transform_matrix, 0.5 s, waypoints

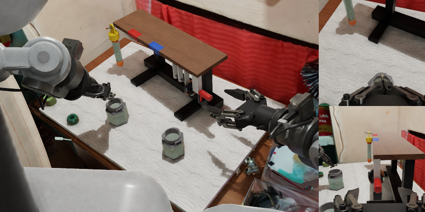R 462 -200 168, 67 70 -26, 72 -69 0, 72. L 515 78 125, 55 -15 -82, -26 -96 0, 3. Camera -123 -199 736, 69 16 -70, 12 -99 -12
right matrix: 0.182 0.724 0.665 0.462 0.188 -0.690 0.699 -0.200 0.965 -0.002 -0.261 0.168; gripper: 0.072
left matrix: 0.790 -0.264 0.554 0.515 -0.215 -0.964 -0.154 0.078 0.575 0.002 -0.818 0.125; gripper: 0.003

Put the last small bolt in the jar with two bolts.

right matrix: 0.181 0.723 0.666 0.462 0.187 -0.690 0.699 -0.200 0.965 -0.002 -0.261 0.168; gripper: 0.073
left matrix: 0.788 -0.267 0.555 0.515 -0.217 -0.964 -0.156 0.078 0.577 0.003 -0.817 0.111; gripper: 0.000
